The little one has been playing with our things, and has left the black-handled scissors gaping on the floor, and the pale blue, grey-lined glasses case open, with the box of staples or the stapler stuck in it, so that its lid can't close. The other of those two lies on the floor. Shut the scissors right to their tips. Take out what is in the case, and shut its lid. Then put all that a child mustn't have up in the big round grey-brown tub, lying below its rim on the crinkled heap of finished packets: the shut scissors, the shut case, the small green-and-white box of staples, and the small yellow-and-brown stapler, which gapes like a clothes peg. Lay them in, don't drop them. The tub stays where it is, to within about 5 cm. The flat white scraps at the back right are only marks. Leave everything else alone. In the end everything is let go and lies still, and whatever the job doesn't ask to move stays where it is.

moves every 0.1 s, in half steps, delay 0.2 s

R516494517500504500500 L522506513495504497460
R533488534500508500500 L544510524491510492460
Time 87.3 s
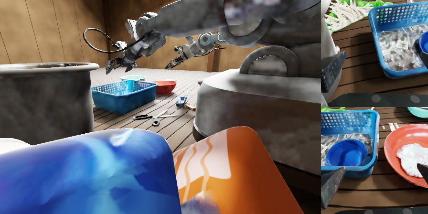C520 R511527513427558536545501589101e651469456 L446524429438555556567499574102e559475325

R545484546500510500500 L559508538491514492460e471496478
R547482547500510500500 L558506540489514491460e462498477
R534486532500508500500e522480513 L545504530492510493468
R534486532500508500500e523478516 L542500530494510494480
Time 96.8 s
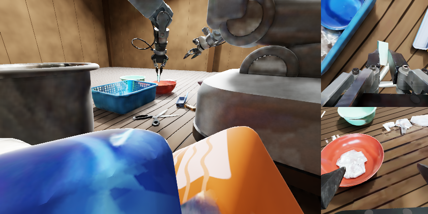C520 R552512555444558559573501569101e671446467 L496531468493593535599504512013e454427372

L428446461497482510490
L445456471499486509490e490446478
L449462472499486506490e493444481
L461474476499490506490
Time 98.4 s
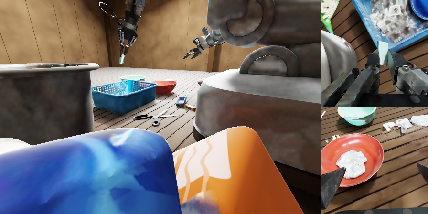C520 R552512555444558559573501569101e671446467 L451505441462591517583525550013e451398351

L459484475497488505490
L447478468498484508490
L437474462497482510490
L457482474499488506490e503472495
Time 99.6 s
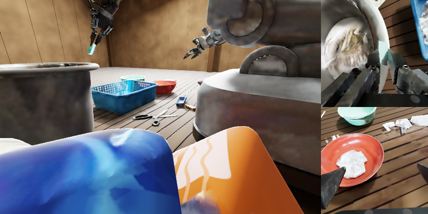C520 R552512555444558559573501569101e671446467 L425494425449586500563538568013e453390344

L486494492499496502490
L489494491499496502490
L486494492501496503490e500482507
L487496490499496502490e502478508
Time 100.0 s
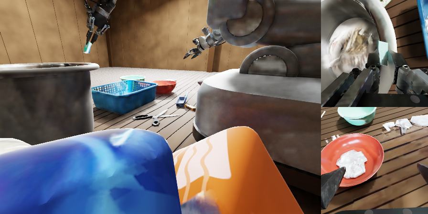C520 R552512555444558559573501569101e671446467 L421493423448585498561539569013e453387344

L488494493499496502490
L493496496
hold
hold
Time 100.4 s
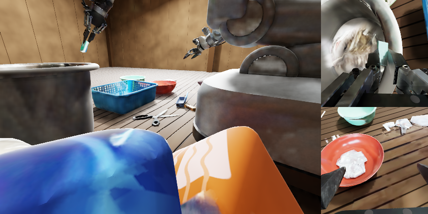C520 R552512555444558559573501569101e671446467 L419492421447585496558540571013e454384345

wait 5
L482508484499498502508
L463514468
L451522457499494502500
L447524452499494502500
L462518466
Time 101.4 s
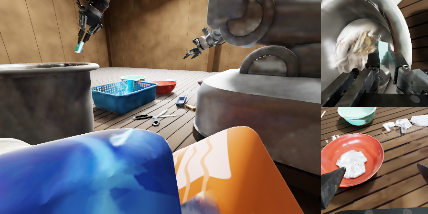C520 R552512555444558559573501569101e671446467 L414493417445584495556541572013e454385342

L463518464497494501500
L456520461
L462518463497496501500
L460518462499494502500
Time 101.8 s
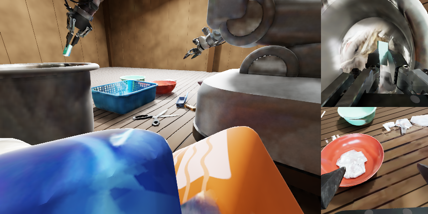C520 R552512555444558559573501569101e671446467 L406496411445583494554542573013e455386338

L454520463499496502500
L463518461e501496498
L463518464499496502500e500494500
L451516461498494503500
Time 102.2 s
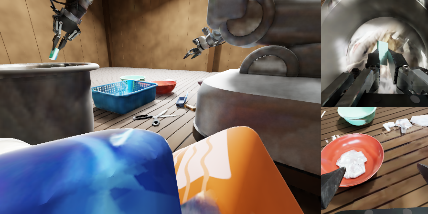C520 R552512555444558559573501569101e671446467 L396500402444582491551543575013e456388335

L458512465499494502500
L461516465499496502500
L455520459499496502500
L463518461
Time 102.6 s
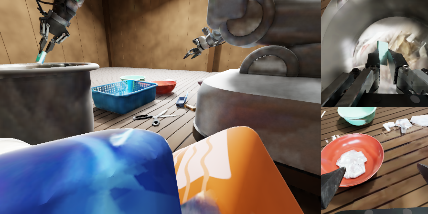C520 R552512555444558559573501569101e671446467 L389502396443581489548544576013e456388335

L461518460497496501500
L453522458497494501500
L462518463497494501500
L464524467498496503500
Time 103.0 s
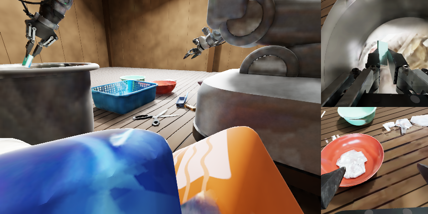C520 R552512555444558559573501569101e671446467 L380506388442581487545545577013e456390335

L460538466498496503500
L470534468e491508523
L475540476
L477546484
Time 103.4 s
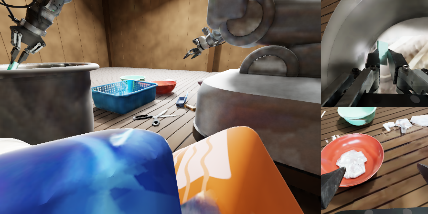C520 R552512555444558559573501569101e671446467 L372512381442579484542547578013e455393337

L482548480
L490542485
L496536495
L498530499
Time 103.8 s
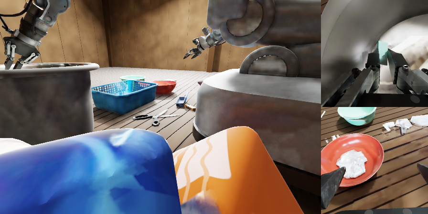C520 R552512555444558559573501569101e671446467 L368519378441579483541547578013e453395341

L498524499
L497518501
L501516503
L501516503
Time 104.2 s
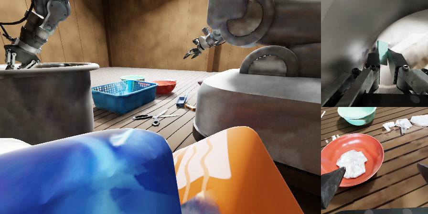C520 R552512555444558559573501569101e671446467 L367525377441579483541547578013e452399343

L501518503
L501516503
L502512504
L501506503
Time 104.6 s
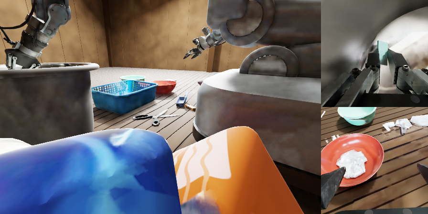C520 R552512555444558559573501569101e671446467 L367528377441579483541548578013e452401345

L500504504
L500502504
L502502504
L502502504
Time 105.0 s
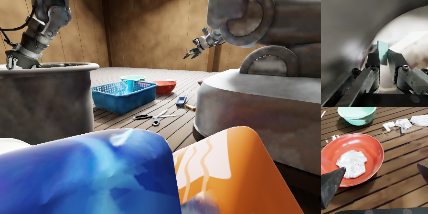C520 R552512555444558559573501569101e671446467 L367529377441579483541548578013e452401345

L502502504
L501502503
hold
hold
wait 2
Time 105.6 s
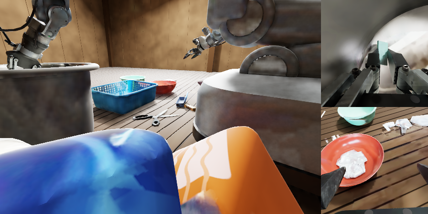C520 R552512555444558559573501569101e671446467 L367529377441579483542547578013e452401346

L500500500500498500540
L500498500500498500540
L500498500500500500540
L501498498500500500540
L501498498500500500530
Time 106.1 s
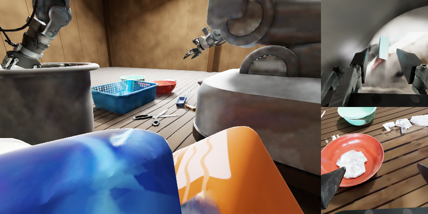C520 R552512555444558559573501569101e671446467 L367529377442579483541547578048e452401346

L500500500500500500517
L500500500500500500505
hold
hold
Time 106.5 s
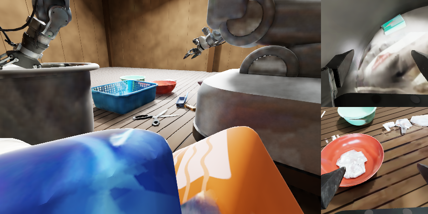C520 R552512555444558559573501569101e671446467 L367529377442579483541547578083e452401345

L508468502500500500518
L516438505500500500518
L537424532503502499513
L564428553502504497500
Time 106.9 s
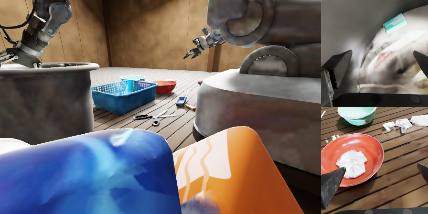C520 R552512555444558559573501569101e671446467 L368527377442579482541547578088e452400344

L569450560503506495500
L561466558504506498500e507490481
L558474547502504497500e507496485
L542486535
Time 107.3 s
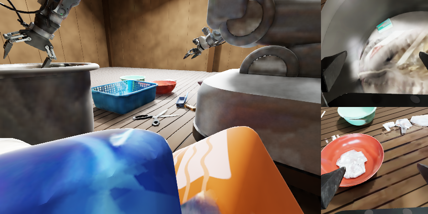C520 R552512555444558559573501569101e671446467 L378513384442580484543546578101e455392338

L538482537504504498500
L546476540501504498500
L556472550502506497500
L538482537
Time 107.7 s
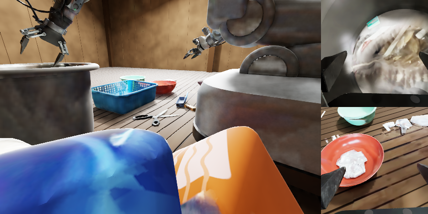C520 R552512555444558559573501569101e671446467 L388509392444581486545545577101e455391336

L538482534
L546480540501502498500
L556476555504506498500
L537482536
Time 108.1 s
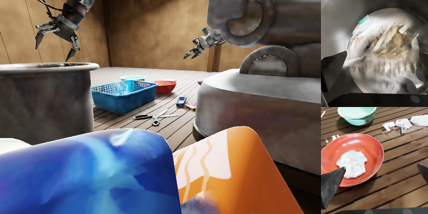C520 R552512555444558559573501569101e671446467 L397505399445582487547544577101e455389337

L539486535502504497500
L547484542502504497500
L541484544504506498500
L541490544503508495500
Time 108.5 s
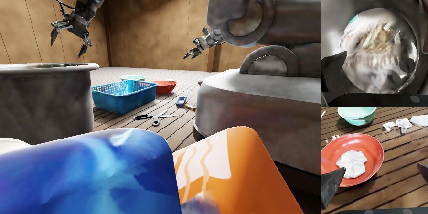C520 R552512555444558559573501569101e671446467 L406501406446584489550542576101e455387340

L548494548504508493500
L541494544503508495500
L538506542503510495500
L544514547505512491500
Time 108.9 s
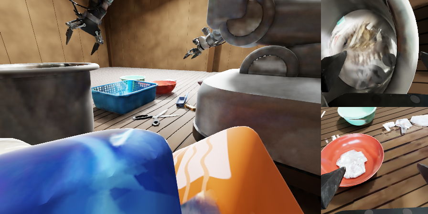C520 R552512555444558559573501569101e671446467 L415500415449586494556538574101e454386344

L541516541505510491500
L541518536502508492500
L550524542502510492500
L544520536503508495500e493520519
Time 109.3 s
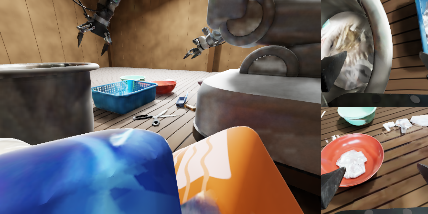C520 R552512555444558559573501569101e671446467 L423502423453588500562533571101e453387347

L546520532505510491500e496522507
L554524538506514487500
L545520530504512489500
L545520530504514489500
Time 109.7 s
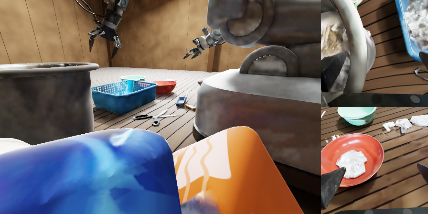C520 R552512555444558559573501569101e671446467 L432506431459591505569528567101e451390351

L555524533506516487500
L549520527505512491500
L550520526505512491500
L558524532504514489500
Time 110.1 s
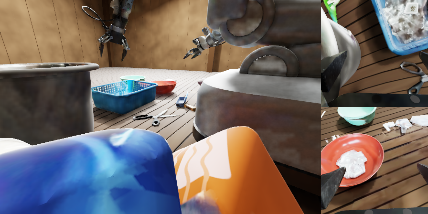C520 R552512555444558559573501569101e671446467 L441510436466593512576520561101e451391353

L550520526503510490500
L549520527503510490500
L556524531504512489500
L547520526505512491500
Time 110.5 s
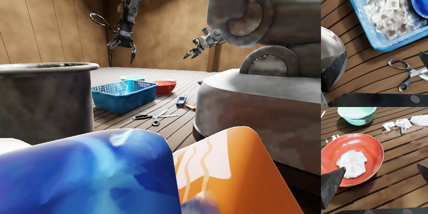C520 R552512555444558559573501569101e671446467 L450514441473595517582513555101e450394355

L546520525505510491500
L556522531504512489500
L547520526503510490500
L543520526504510493500
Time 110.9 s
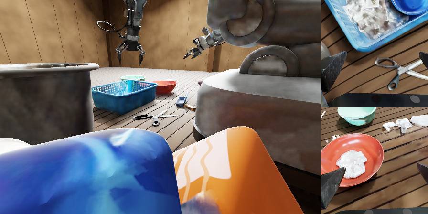C520 R552512555444558559573501569101e671446467 L462519448483596522588505547101e450397359

L553524532505512491500
L547520526503510490500
L545520527503510490500
L551522531506512490500
